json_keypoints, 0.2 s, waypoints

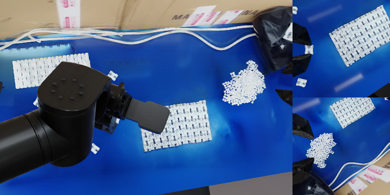R 266 -285 141, 18 29 -94, 86 -51 0, 44. L 239 90 38, -13 -23 -97, -88 48 0, 19. Camera 184 179 851, 11 -20 -97, -14 -97 19
{"right": {"points": [244.4, -320.5, 253.7, 238.9, -268.9, 141.0, 293.4, -301.6, 141.2]}, "left": {"points": [254.1, 117.4, 154.3, 221.6, 99.6, 38.5, 255.9, 80.9, 38.4]}}

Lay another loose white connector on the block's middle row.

{"right": {"points": [244.6, -321.1, 253.2, 238.4, -268.9, 140.5, 294.2, -302.2, 140.8]}, "left": {"points": [275.6, 142.5, 176.3, 249.4, 120.0, 60.2, 278.9, 107.7, 60.3]}}
